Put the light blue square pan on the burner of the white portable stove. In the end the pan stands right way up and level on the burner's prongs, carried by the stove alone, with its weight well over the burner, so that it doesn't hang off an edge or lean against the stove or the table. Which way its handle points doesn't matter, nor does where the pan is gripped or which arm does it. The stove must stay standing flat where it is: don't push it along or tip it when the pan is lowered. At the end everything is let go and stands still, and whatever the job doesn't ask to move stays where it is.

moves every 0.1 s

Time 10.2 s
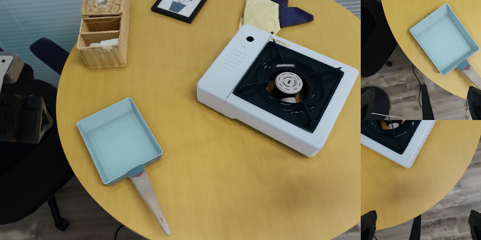C560 R582602295502591542600502490090 L423607308510590543599494489090

R486502501500498500500
R471504501499495500500
R459507501499494500500
R457506500500495500500
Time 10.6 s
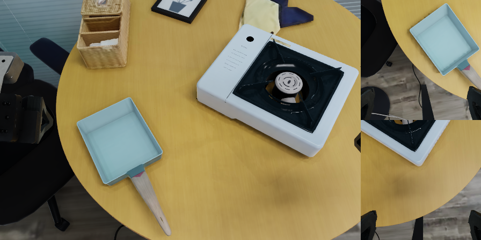C560 R574604296498592540600503497090 L423607308510590543599494489090

R459505500501497500500
R473502500
R473503501502501500500
R470505502502500499500
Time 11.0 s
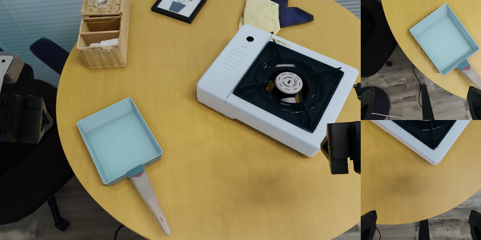C560 R560607297496592539600503504090 L423607308510590543599494489090

R462507502502498499500
R472504502
R474505503502501500500
R471508504501501500500
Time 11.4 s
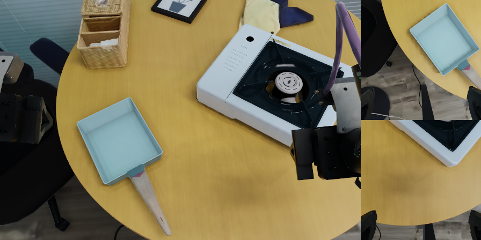C560 R549608296494592540600503510090 L423607308510590543599494489090

R461512504500498499500
R471511505
R472510506501500499500
R470510506501500500500
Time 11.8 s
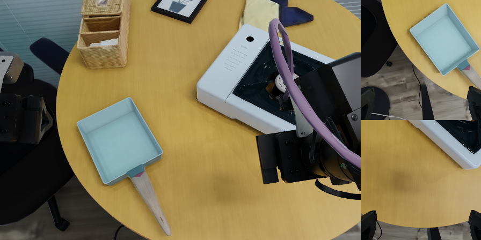C560 R537612297492592538599503515090 L423607308510590543599494489090

R462512505501498500500
R470511505
R471511505501500499500
R469511505502500499500
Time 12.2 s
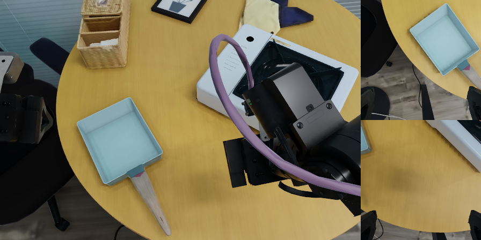C560 R526616297490593537598503519090 L423607308510590543599494489090

R461513505501498499500
R470509506
R470508507502499500494
R467505508504498501494
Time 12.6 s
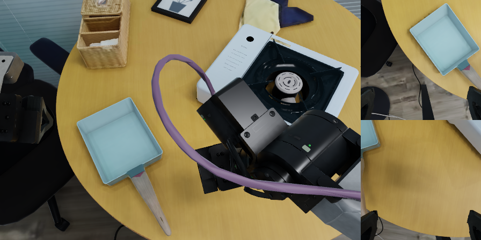C560 R515622297491594534597501523086 L423607308510590543599494489090

R459506508504497501500
R467504508503498501500
R467505508503498501500
R466506508503498502500
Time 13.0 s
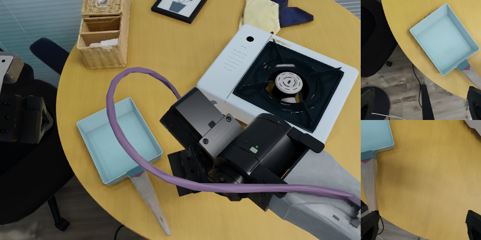C560 R504626298489594533596501528084 L423607308510590543599494489090

R459509507503496501500
R467508506503497501500
R467509507503497501493
R465509507503497501493
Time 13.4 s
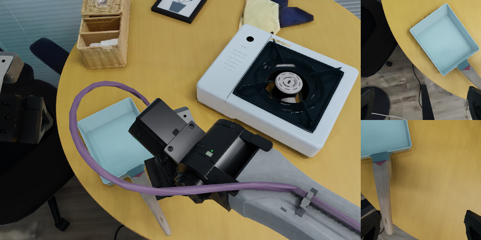C560 R494631298487594532594501533080 L423607308510590543599494489090

R458511508503495501500
R466510506502496501500
R468512505502496501500
R470512505502496501500
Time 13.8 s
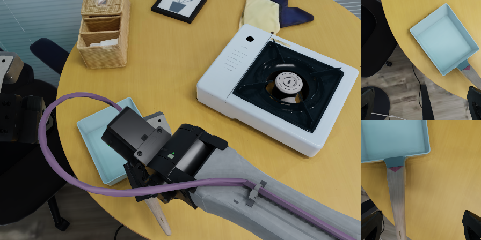C560 R484636299486594531593501538078 L423607308510590543599494489090

R466512505502495501500
R469513504502494501500
R477508503501496501500
R481506503501496501494
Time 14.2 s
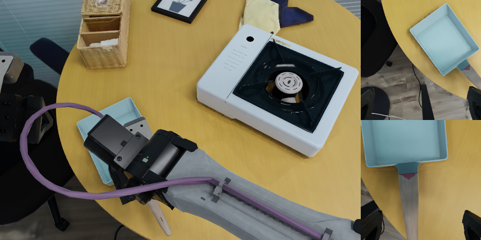C560 R476641300485594531591501541077 L423607308510590543599494489090

R482504503501496501494
R483506501501495501500
R485507500501495500500
R486506500501495500500
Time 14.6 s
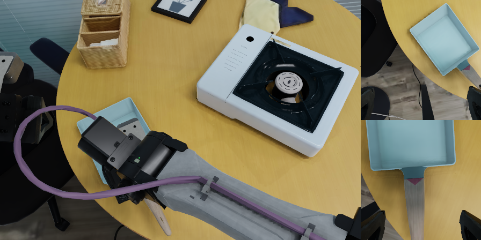C560 R473643301484594531590501544072 L423607308510590543599494489090

R486505500501495501500
R486505501500496501500
R486504500500496501500
R489503500500496501500
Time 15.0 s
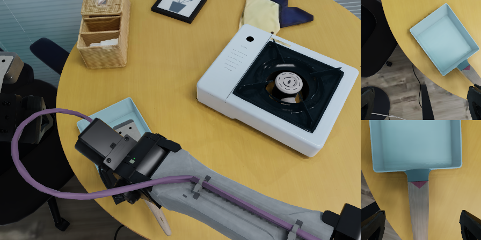C560 R470645301483594530589501545072 L423607308510590543599494489090

R491501499501497500500
R493500499
R494500499
R494500500
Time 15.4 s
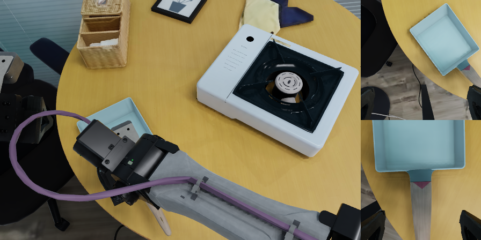C560 R470645301482594530589502546072 L423607308510590543599494489090

R495500500
R495500500
R495500501
R495500500
R495500500
R495500500
R495500500
R495500500
R495500501
R497500501
hold
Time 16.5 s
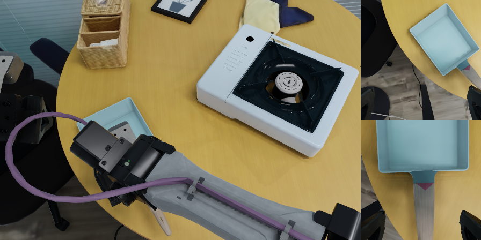C560 R468645300482594530588501547072 L423607308510590543599494489090

hold
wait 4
R501514502
R502528503500499500500
R503543504500498500495
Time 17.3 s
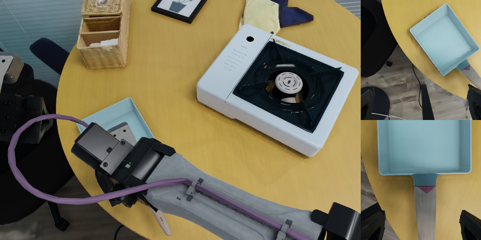C560 R467647301481593531588502548072 L423607308510590543599494489090

R504550504499499499495
R501545506
R498531506
R499524506
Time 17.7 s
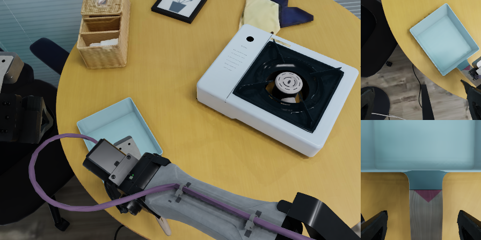C560 R468661301482594530587500550068 L423607308510590543599494489090

R500520505
R502522504
R504522503
R506520503
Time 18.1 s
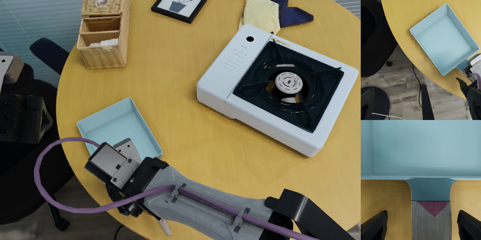C560 R466665302480593532586501550068 L423607308510590543599494489090

R506517502
R506516502
R507517502
R508518501
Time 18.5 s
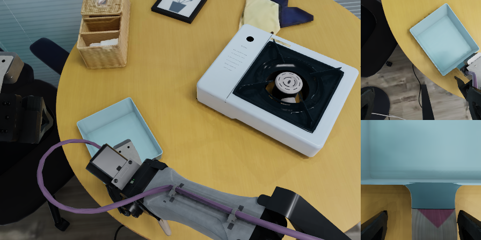C560 R465668303480593532586501550068 L423607308510590543599494489090

R509516501497500498500
R508513500497500499500
R508510500
R508508499497501499460
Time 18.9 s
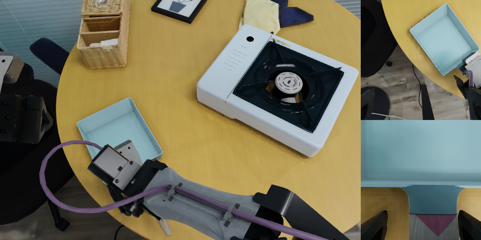C560 R465670303480593532586501551059 L423607308510590543599494489090

R508508499497501499460
R508509498497501499460
R507509497497500499462
R507508497497501499463
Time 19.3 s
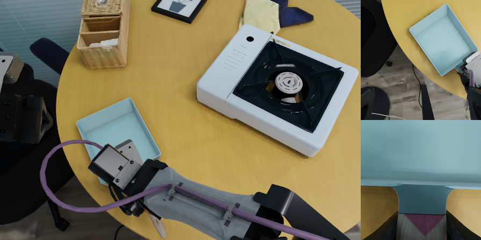C560 R466670304480592533586501550038 L423607308510590543599494489090

R507509497497501499463
R507509497497500499490
R507509497497500499490
R507509497497500499490
R507509497497501499490
R507509497497501499490
R507509497497500499490
R507509497497500499490
R507508497497501499490
R507509497497501499490
R507508497497500499490
R507509497497500499490
R507508497497500499490
R507508497497501499490
R504495500498501501490
R501482504500501503490
R497463507502501505490
R494443511504501507490
R497422511505502507490
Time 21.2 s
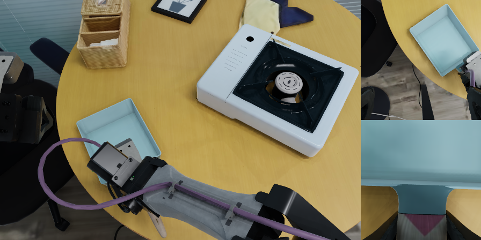C560 R466669303481593531586500550038 L423607308510590543599494489090

R497427512506502507490
R498410514508503509490
R496420515509503511490
R495431515509503511490
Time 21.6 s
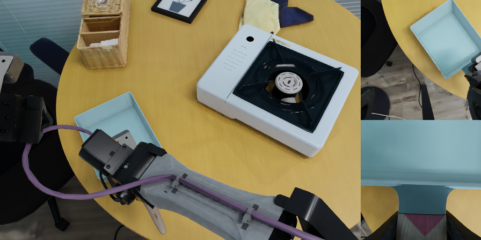C560 R467658303484594529586499550038 L423607308510590543599494489090

R506425518509507511490
R517415522509511510490
R514419522509510511490
R507426520511509512490
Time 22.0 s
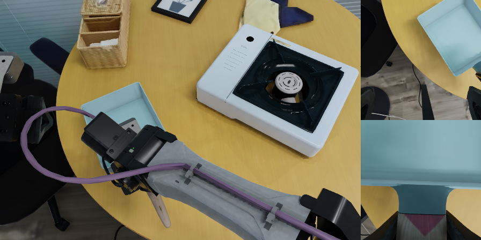C560 R472649305486595528589499546038 L423607308510590543599494489090

R516425522512512512490
R530424525511516510490
R526430523511514509490
R519435523512512510490
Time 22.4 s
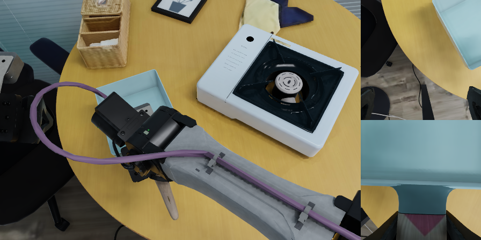C560 R479641308489595529593499538038 L423607308510590543599494489090

R520438523513513510490
R526440524512514509490
R534438526512517509490
R527439525513515509490
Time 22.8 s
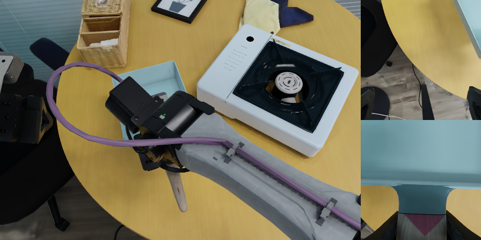C560 R487637312492595529596499529038 L423607308510590543599494489090

R518442521514512509490
R520445521515512508490
R528447524514514508490
R538446527514517508490
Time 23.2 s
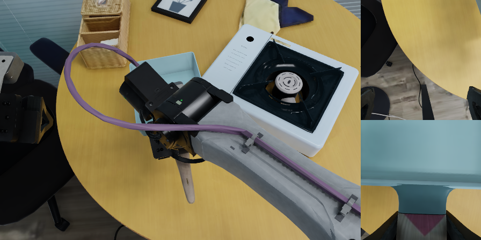C560 R493634315495595531598499520038 L423607308510590543599494489090

R533448526514516508490
R536451526515517507490
R536454526515517506490
R541457527515518505490
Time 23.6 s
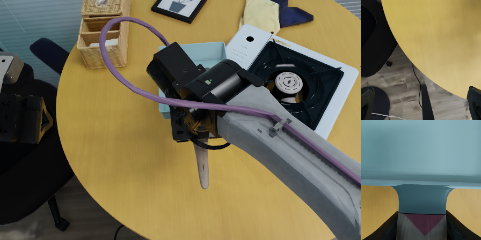C560 R503631321498594533600499507038 L423607308510590543599494489090

R533459522514515505490
R538460524514517504490
R541462524514517503490
R545462526514519503490
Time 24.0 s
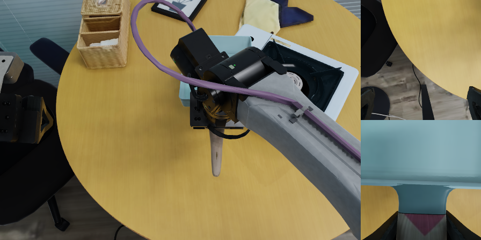C560 R513631326502594533600500494038 L423607308510590543599494489090

R537462522514516503490
R539463523514516502490
R539464524514516501490
R544464527514518501490
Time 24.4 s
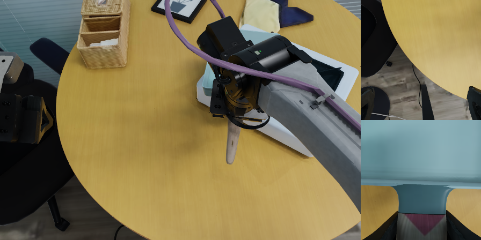C560 R523631329506594533598499483038 L423607308510590543599494489090

R536464524514515501490
R538467526514516500490
R536472526513516499490
R535475526512516499490
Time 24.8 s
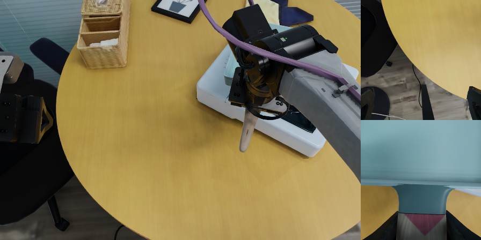C560 R534630334510594533595500469038 L423607308510590543599494489090

R533478526512515499490
R528478522512512498490
R524478520512511498490
R520477519512510498490
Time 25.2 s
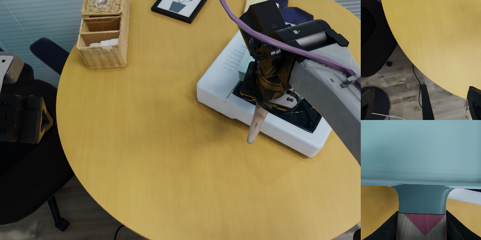C560 R540631336513594531592500461038 L423607308510590543599494489090

R519478520512509498490
R519477520512509498490
R519476520512509498490
R518474520513508498490
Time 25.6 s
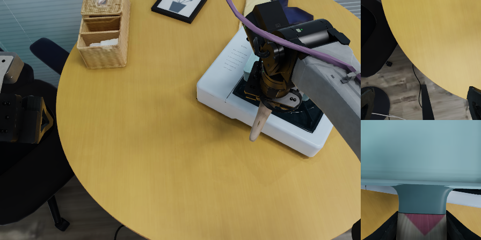C560 R543633337515594530591499458038 L423607308510590543599494489090

R518474520513508498490
R517475519512508498490
R515474518512507497490
R512473517513506497490
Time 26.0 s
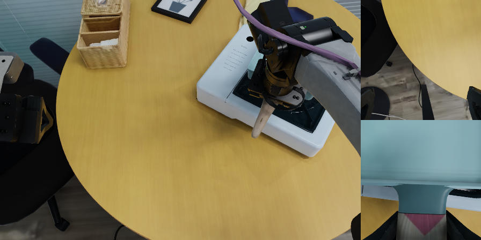C560 R545634339515594529590499456038 L423607308510590543599494489090

R511473515513506497490
R511472514513506497490
R511472514513505497490
R511472514512505497490
R511472514512505497490
R511472514513505497490
R511472514513505497490
R511472514512505497490
R511472514512505497490
R511472514512505497490
R511472514513505497490
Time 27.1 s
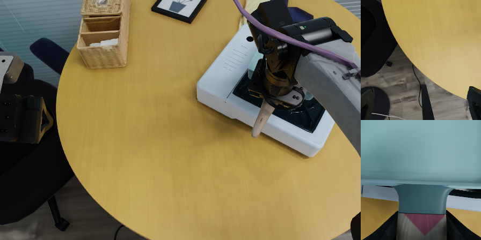C560 R545634339516594529589499455038 L423607308510590543599494489090

R500500500500500500490
R500500500
hold
R501497501
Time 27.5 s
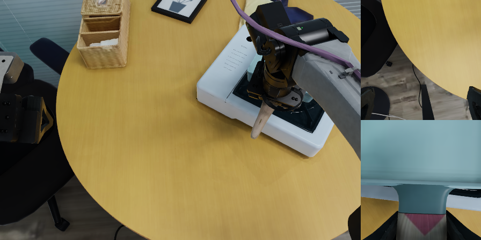C560 R545636338516595527589498455038 L423607308510590543599494489090

R501492502503501500490
R502489503504501500490
R502489503504501500490
R507495505507502499490
R511499507510504499490
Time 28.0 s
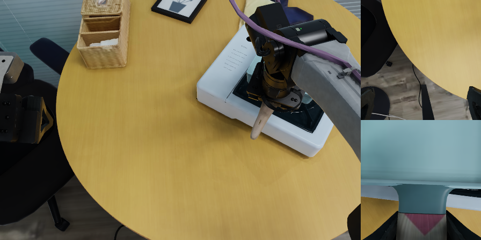C560 R545637338516595526590498455038 L423607308510590543599494489090

R512500507510504499490
R512495507511504499490
R512494504509504499490
R512494502508503498490
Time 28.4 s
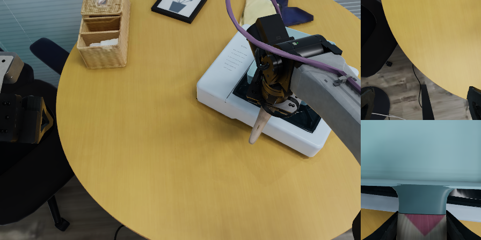C560 R546642340516593532589500454038 L423607308510590543599494489090

R511494501506503498490
R511492500505503499490
R511493499504503499490
R510495498504503499490
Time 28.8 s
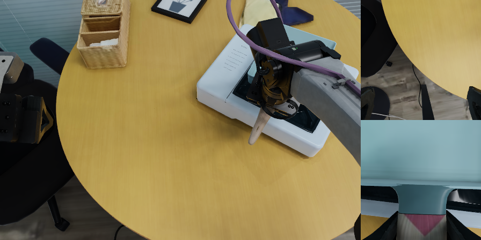C560 R546643341516593534589501454038 L423607308510590543599494489090

R510496497503503499490
R509495496503503499490
R509495496502503499490
R509495497502503499490
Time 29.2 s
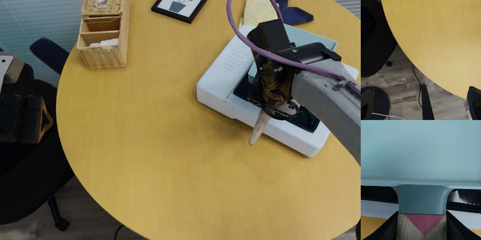C560 R546643341517592535589501454038 L423607308510590543599494489090

R508495496502503499490
R508495496502503499490
R508495496502503499490
R508495496502503499490
R508495496502503499490
R508495497
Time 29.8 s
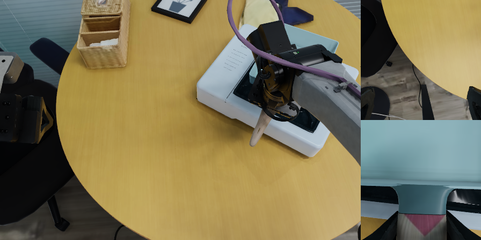C560 R547644341518592535588501453038 L423607308510590543599494489090

R506495498
R503494500
R501494500
R501494500
R501494500
R501494500
R501494500
R501494500
R501494500
R501494500
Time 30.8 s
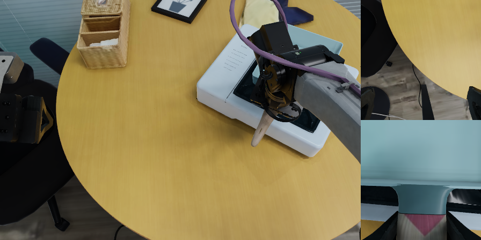C560 R549644341519592535588500452038 L423607308510590543599494489090

R500494500
R500495500
R499494500501500501525
R500495500501500501525
R499494500501500501523
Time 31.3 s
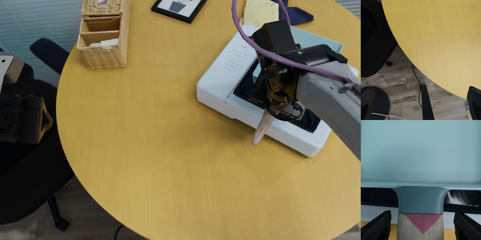C560 R549642341520591537587501451061 L423607308510590543599494489090

R498499499
R496504498498498501500
R495506497497498501500
R495506497497498501500
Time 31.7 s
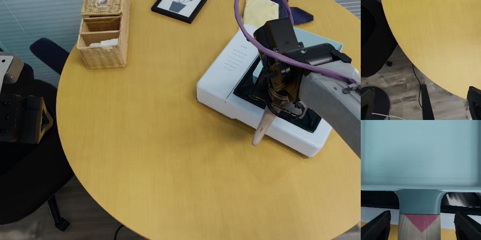C560 R550640341520590538587502450062 L423607308510590543599494489090

R494495495497498501514
R493484493498498501514
R492467486501497502517
R491454481504497502510
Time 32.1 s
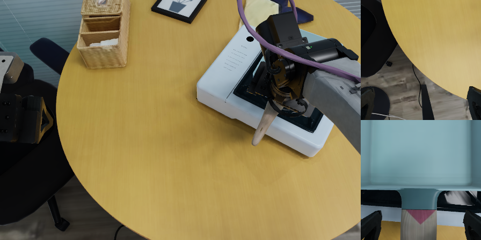C560 R550634341520589541586504450082 L423607308510590543599494489090

R494451469506497502510
R494456461508497502505
R493471459506497502500
R494486462504497501500
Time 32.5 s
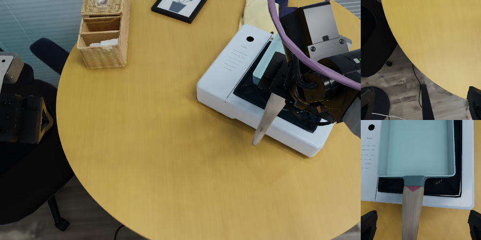C560 R551616330518582554586514451089 L423607308510590543599494489090

R493496475502497501500
R493502482500497501500
R491506492499497500500
R490508497498497500500
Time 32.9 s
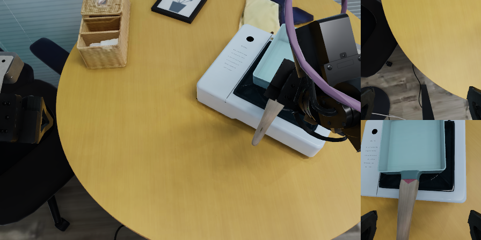C560 R552612324518580558586516451089 L423607308510590543599494489090

R490511499497496500500
R490512499496496500500
R490511499496496500500
R490510499496496501500
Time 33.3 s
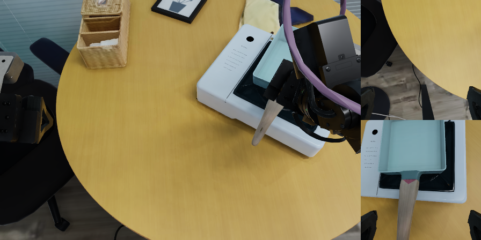C560 R552613324518580558586516451089 L423607308510590543599494489090

R490510499496496501500
R490510499496496501500
R490510499496496501500
R490510499496496501500
R491510499496496501500
R492510499496497501500
R494509499496498500500
